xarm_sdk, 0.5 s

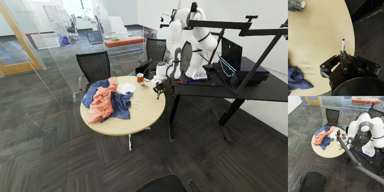R 364 217 67, -1 0 -100, -99 17 1, 9. Camera 454 1101 808, 6 -75 -66, -100 -8 0
arm.set_servo_cartesian([364.2, 217.2, 67.0, 179.7, -0.2, -99.9])
arm.set_gripper_position(90)

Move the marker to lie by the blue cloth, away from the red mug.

arm.set_servo_cartesian([434.4, 294.0, 67.0, 180.1, -0.1, -99.7])
arm.set_gripper_position(1)
